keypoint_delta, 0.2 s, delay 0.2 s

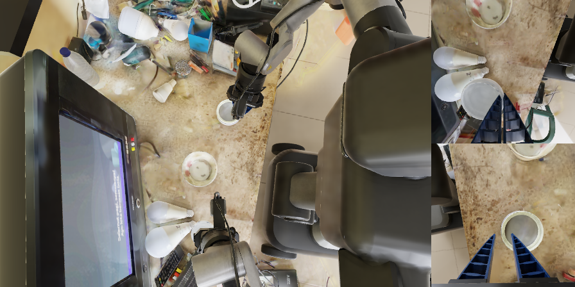R 92 942 344, -8 96 -26, -95 1 32, 29. L -2 876 -74, -9 98 17, 100 8 4, 2. Camera 1049, 0 97 23, 100 0 0

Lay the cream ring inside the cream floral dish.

R503502500496500506504500502 L500500500496500498505501498
